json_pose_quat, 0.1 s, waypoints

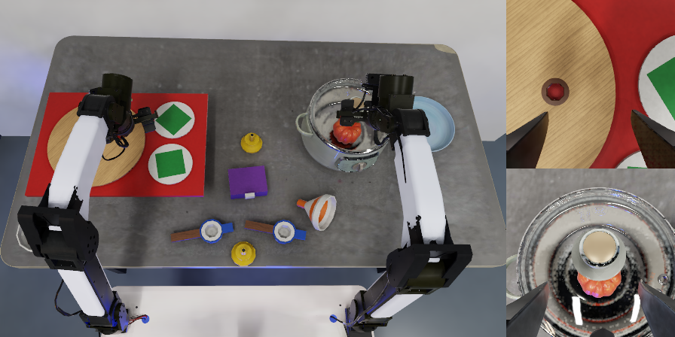R 465 -298 232, 59 2 -81, -2 -100 -4, 73. L 453 285 154, 33 10 -94, 32 -95 1, 67. Camera -1 -3 993, 38 -3 -92, -1 -100 3
{"right": {"position": [0.465, -0.298, 0.232], "rotation": [0.016, -0.950, 0.016, -0.310], "gripper": 0.073}, "left": {"position": [0.453, 0.285, 0.154], "rotation": [0.023, -0.971, -0.159, -0.175], "gripper": 0.067}}

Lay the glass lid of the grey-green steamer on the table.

{"right": {"position": [0.469, -0.299, 0.230], "rotation": [0.015, -0.952, 0.013, -0.305], "gripper": 0.072}, "left": {"position": [0.451, 0.285, 0.151], "rotation": [0.028, -0.972, -0.158, -0.170], "gripper": 0.066}}
